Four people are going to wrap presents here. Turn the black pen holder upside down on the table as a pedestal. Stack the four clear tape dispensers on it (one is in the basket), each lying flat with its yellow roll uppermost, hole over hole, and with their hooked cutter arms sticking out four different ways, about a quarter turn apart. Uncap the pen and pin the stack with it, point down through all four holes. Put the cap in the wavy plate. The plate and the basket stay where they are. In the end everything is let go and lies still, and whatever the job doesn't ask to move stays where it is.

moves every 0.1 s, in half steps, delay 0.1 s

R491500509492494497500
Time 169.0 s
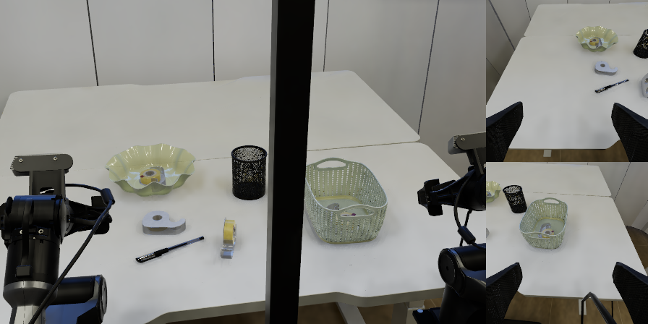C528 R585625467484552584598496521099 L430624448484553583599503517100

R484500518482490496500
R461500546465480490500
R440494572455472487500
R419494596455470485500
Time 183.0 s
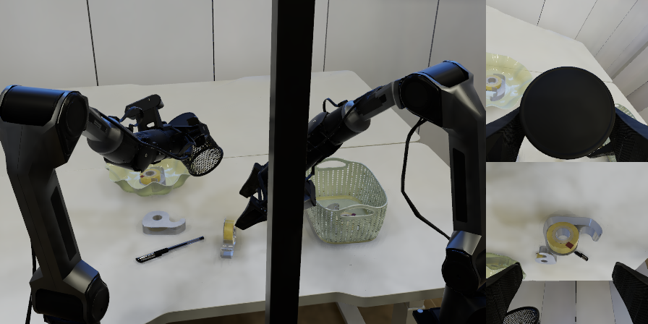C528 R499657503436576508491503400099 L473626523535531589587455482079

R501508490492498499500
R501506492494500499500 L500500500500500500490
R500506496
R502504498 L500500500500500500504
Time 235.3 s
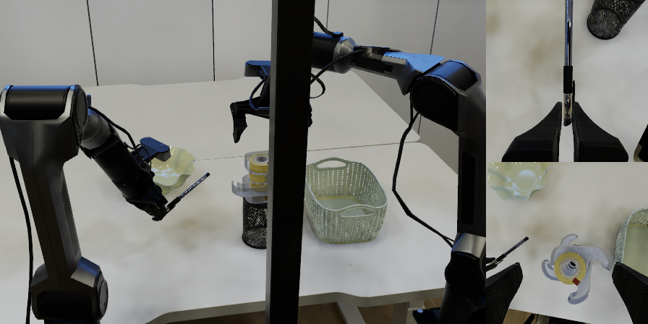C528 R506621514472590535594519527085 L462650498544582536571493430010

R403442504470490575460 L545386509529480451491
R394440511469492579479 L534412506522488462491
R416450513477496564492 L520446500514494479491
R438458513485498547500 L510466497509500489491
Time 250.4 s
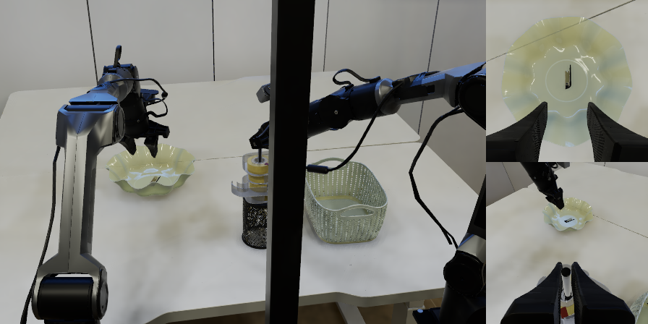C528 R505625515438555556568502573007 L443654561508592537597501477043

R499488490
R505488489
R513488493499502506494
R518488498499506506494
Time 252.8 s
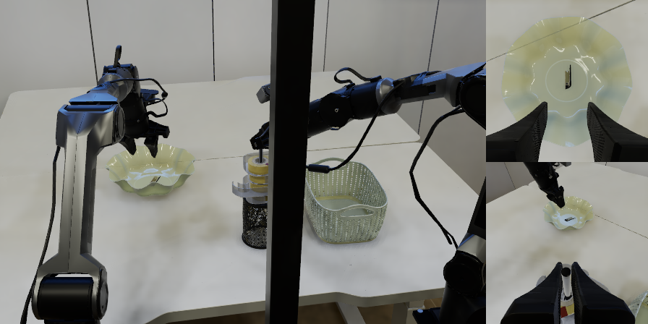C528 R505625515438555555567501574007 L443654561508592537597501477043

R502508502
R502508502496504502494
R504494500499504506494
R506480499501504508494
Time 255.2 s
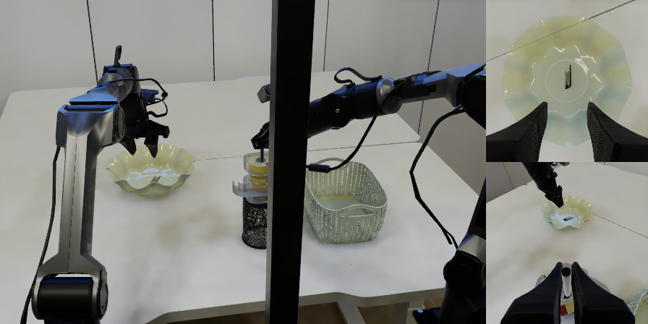C528 R506625515439556556568501574007 L443654561508592537597501477043

R502490502499502506494
R500498502497504506494
R500504502497504506494
R500510504496504504494
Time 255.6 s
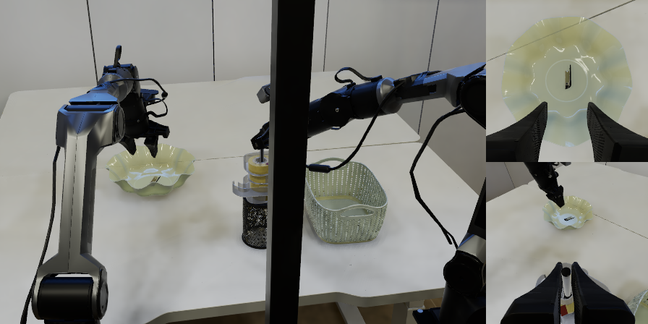C528 R506625515438556556567500574007 L443654561508592537597501477043

R500508502496504504494
R500508502496504504494
R500508502496504504494
R500508502498504504494
R500508502498504504494
R500508502498504504494
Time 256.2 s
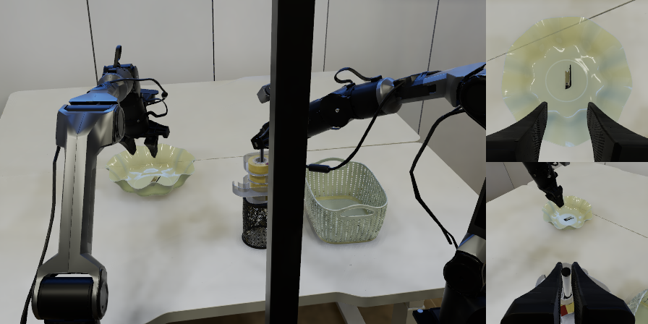C528 R506625515439556556568501573007 L443654561508592537597501477043

R498508500
R498508500
R498508500
R498508500
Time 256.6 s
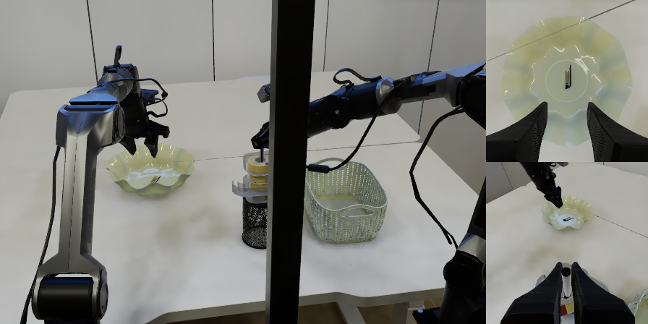C528 R506625515439556556568501573007 L443654561508592537597501477043

R500508500
R500508500 L507496491497496492500
R500508500 L516494480496494483500
R500508500 L537482454490486463500
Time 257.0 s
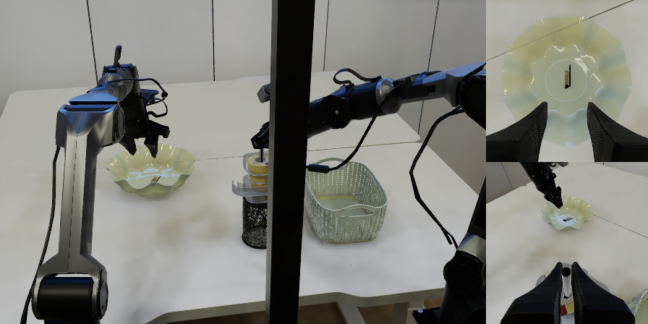C528 R506625515439555556568501573007 L444654560510593536597498477043

R500508500 L555472434486478446500
R500508500 L569462419481470432500
R500508500 L576456412480466425500
R500508500 L578452410478464423500
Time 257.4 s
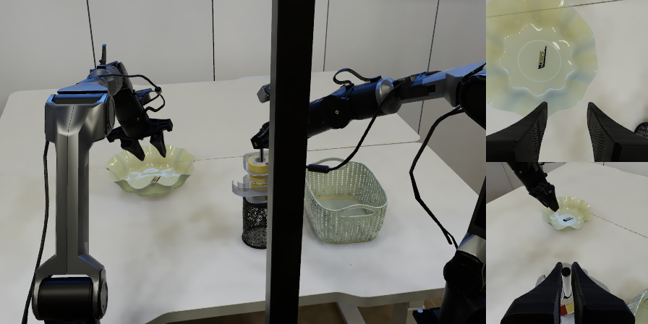C528 R506625515439555556568501573007 L454648544539587529592460496043

R500508500 L578450412476462423500
R500508500 L575448418474460425500
R500508500 L573446419474460427500
R500508500 L569446421472458429500
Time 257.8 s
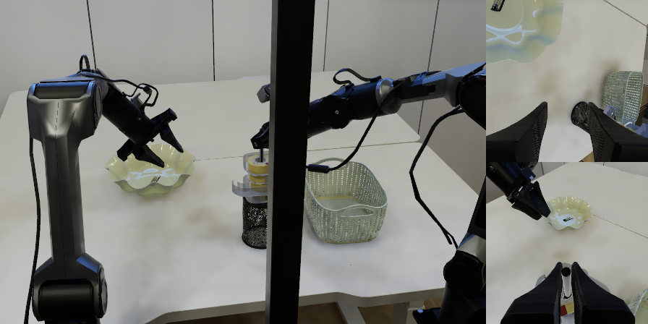C528 R506625515439555556568501573007 L465641531562573528570432520043

R500508500 L567444421472458429500
R500508500 L563446424471460432500
R500508500 L558448430473462435500
R500508500 L542460450479470449500
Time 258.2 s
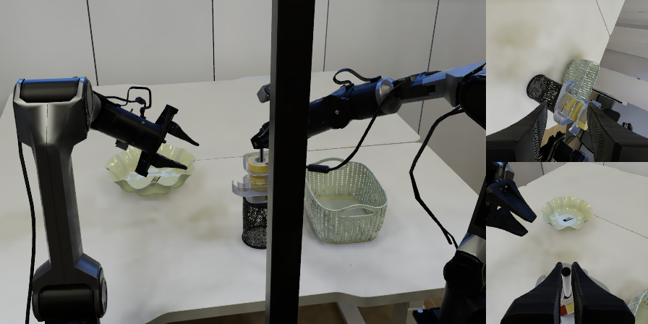C528 R506625515439555556568501573007 L475632517579552534534418545043

R500508500 L530470467484478464500
R500508500 L516482486492488479500
R500508498 L511492495497494490500
R500508500 L506496499
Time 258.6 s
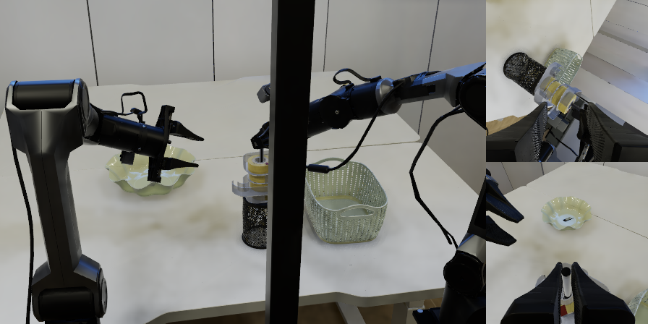C528 R506625515439555556568501573007 L477629513582542539517417553043

R500508500 L506498501
R500508500 L506498501
R500508500 L506500501
R500508500 L504500500
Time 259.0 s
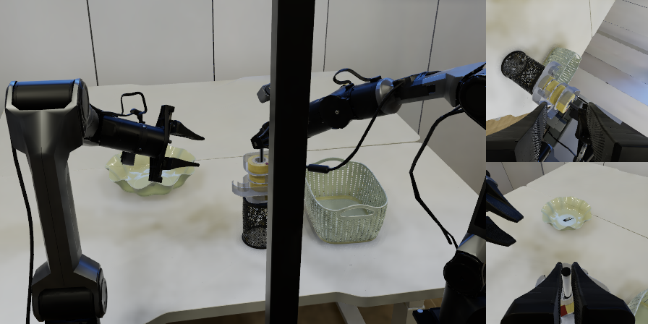C528 R506625515439555556568501573007 L478628513582541540516417553043

R500508498
R500508500
R500508500
R502500498
R504490498499502506494
R506484499501502506494
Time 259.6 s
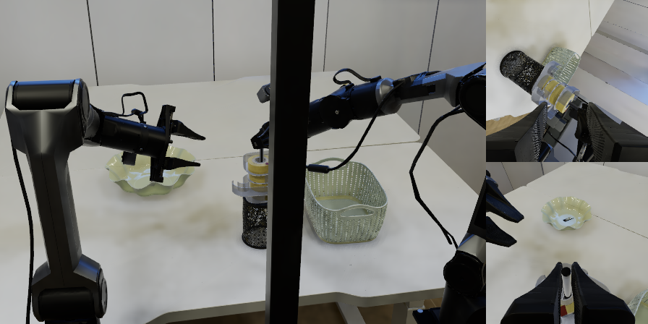C528 R506625515439555556568501574007 L478628513582541540516417553043

R508478499501502508494
R508478499501504508493
R508480499501504508494
R506480503501504508494
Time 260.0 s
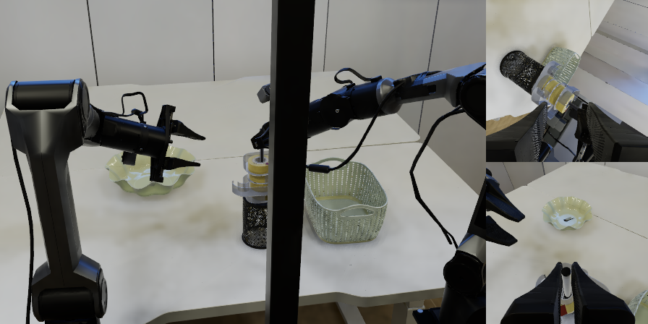C528 R506625515438555556568501574007 L478628513582541540516417553043

R503480506501504508494
R503480508501504508494
R503480510501504508494
R503478510501504508494
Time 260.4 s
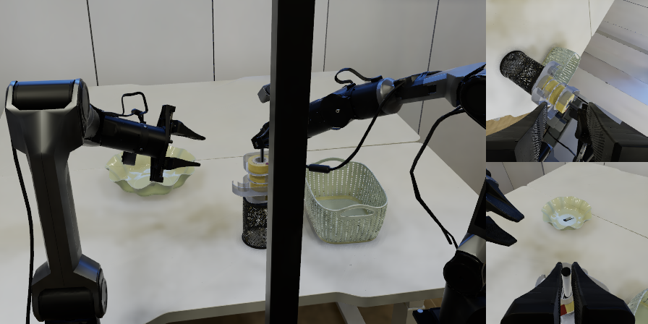C528 R506625515438555556568501573007 L478628513582541540516417553043

R503478510501504508494
R501486510501504506494
R499494510500504504494
R497500510
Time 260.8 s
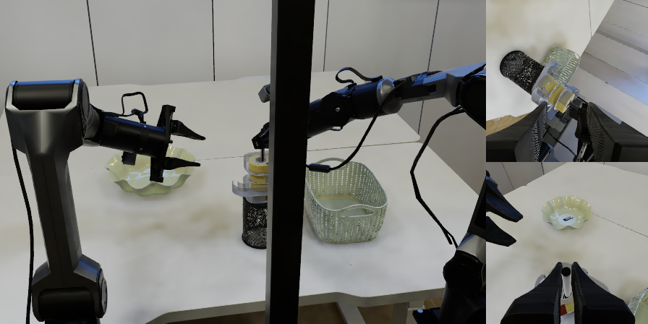C528 R506625516439556556568502573007 L478628513582541540516417553043

R497508510498504502494
R497506510
R499506508
R500504504
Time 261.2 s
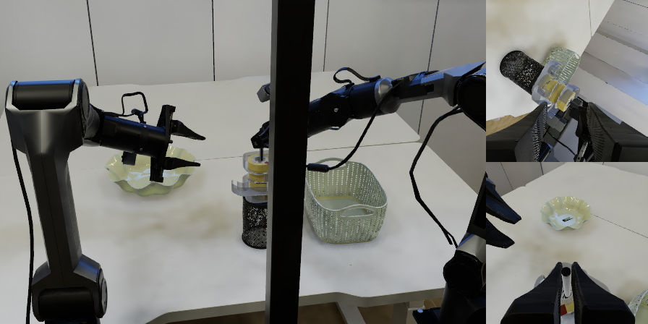C528 R506628516440558555568501573007 L478628513582541540516417553043

R502496504
R500486504501504506494
R500486504501502506493
R500486504501502506494
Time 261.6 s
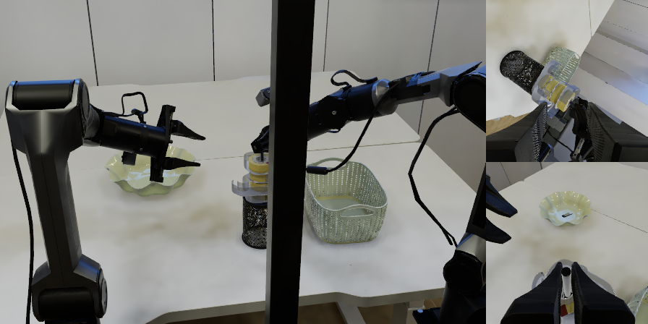C528 R506628517440558555569502572007 L478628513582541540516417553043

R500488504
R500488504
R500488502
R500490502
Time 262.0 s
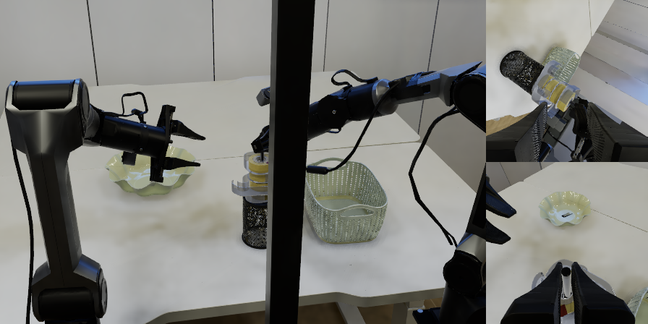C528 R506628517440558555569503572007 L478628513582541540516417553043

R498490502
R498490502
R498492502
R498492502
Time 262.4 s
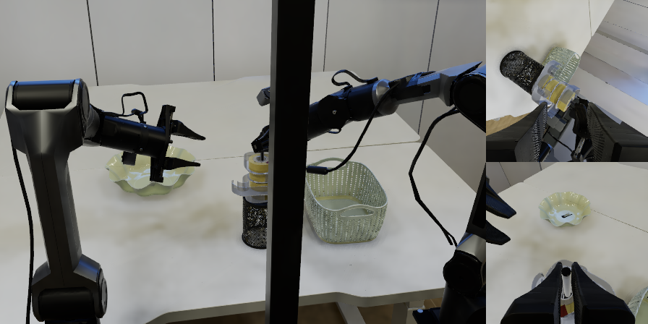C528 R506628517440557556569503572007 L478628513582541540516417553043

R498492500
R500492502
R500492500
R500494500
R498494500
R500496500
hold
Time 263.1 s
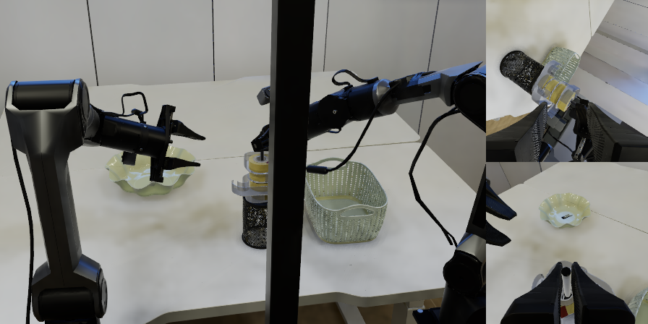C528 R506627517440557556569503572007 L478628513582541540516417553043

hold
hold
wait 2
R500500500500500500538
R500500500500500500538
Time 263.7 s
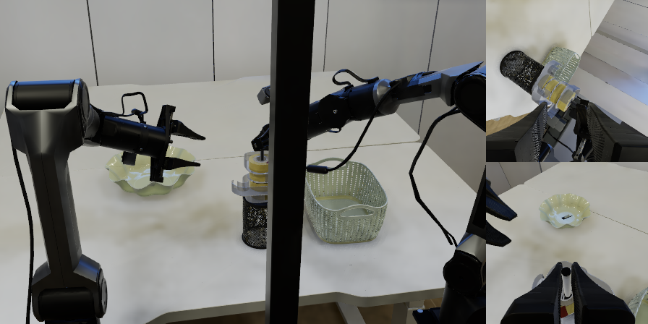C528 R506627517439557556569503572016 L478628513582541540516417553043

R500500500500500500527
R500500500500500500507
hold
hold
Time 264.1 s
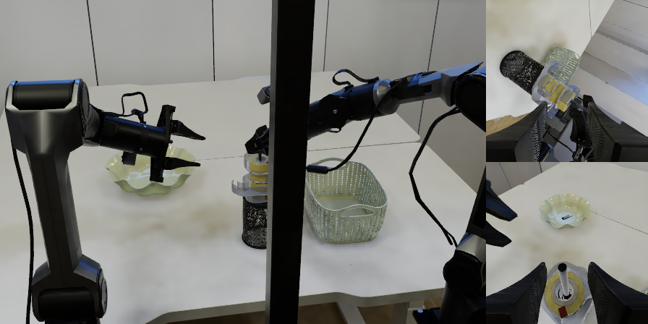C528 R506627517439557556569503572043 L478628513582541540516417553043

hold
R507494495
R513488487
R529474471
R543466458
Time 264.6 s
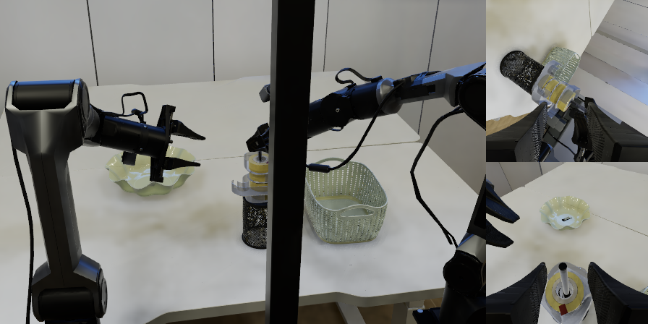C528 R508624515439555557569503572043 L478628513582541540516417553043

R556456448
R563452442497500494500
R554462450497498494500
R543474460497500494500
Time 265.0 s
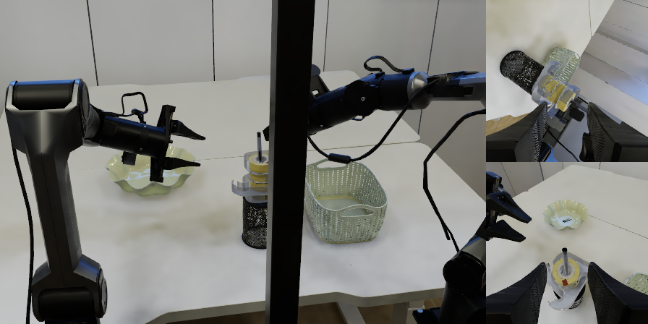C528 R517613507438554557569503572043 L478628513582541540516417553043

R525494477497500494500
R513506487496500496500
R505512492496498496500
R503512494
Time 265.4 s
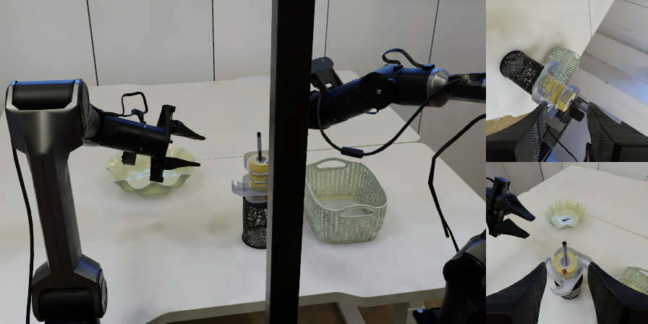C528 R519612505439555557569503572043 L478628513582541540516417553043

R502508496
R502508498
R502506498
R500504498
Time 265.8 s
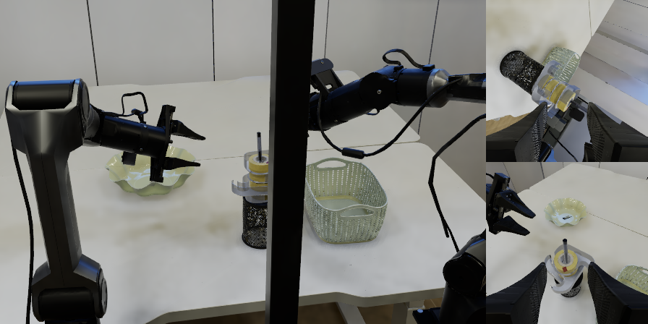C528 R519613504439556556569503572043 L478628513582541540516417553043

hold
hold
hold
hold
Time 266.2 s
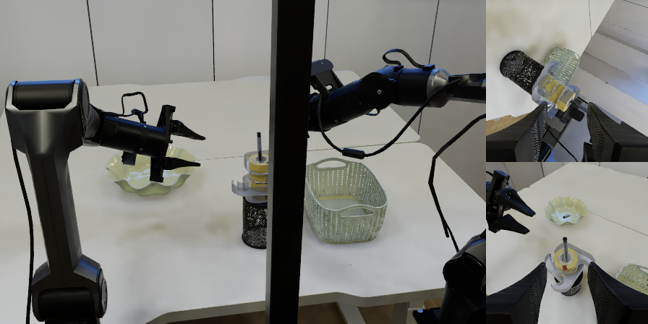C528 R520613504439556556569503572043 L478628513582541540516417553043

hold
hold
hold
hold
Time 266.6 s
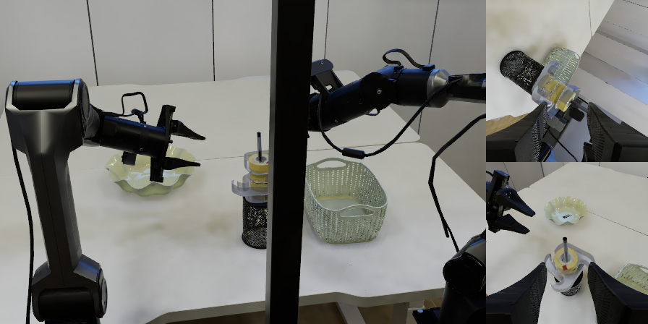C528 R520613504439556556569503572043 L478628513582541540516417553043

hold
hold
hold
hold
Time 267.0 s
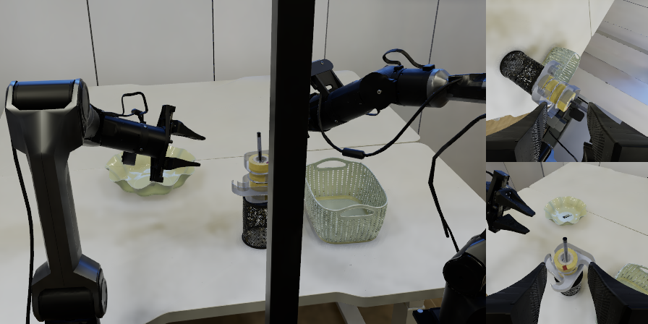C528 R520613504439556556569503572043 L478628513582541540516417553043

hold
hold
hold
hold
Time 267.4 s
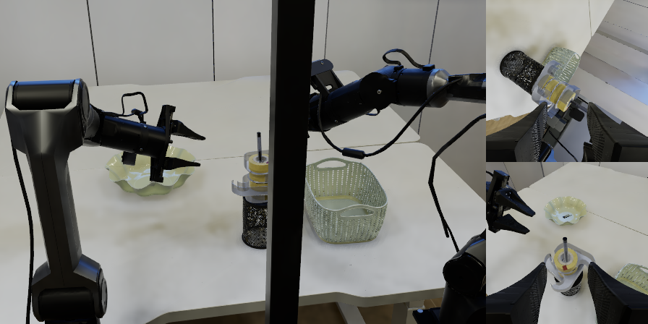C528 R520613504439556556569503572043 L478628513582541540516417553043

done
